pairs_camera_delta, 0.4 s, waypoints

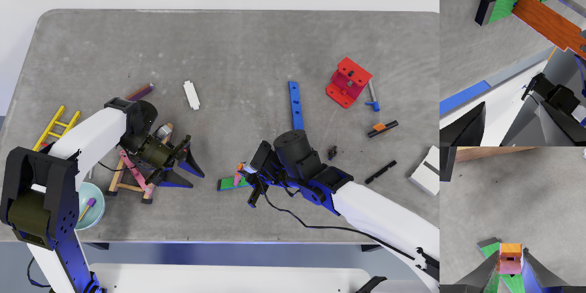R 55 54 774, -62 -1 78, 47 -80 37, 16. L -59 77 769, 77 55 32, 63 -60 -49, 41. Camera 839, 0 -41 -91

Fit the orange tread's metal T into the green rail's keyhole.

R: position x=+2 y=+3 z=+3 rotation rx=-0.4 ry=-8.0 rz=-18.3 grip=-16 | L: position x=+0 y=+0 z=+0 rotation rx=+0.0 ry=-0.1 rz=+0.0 grip=+1
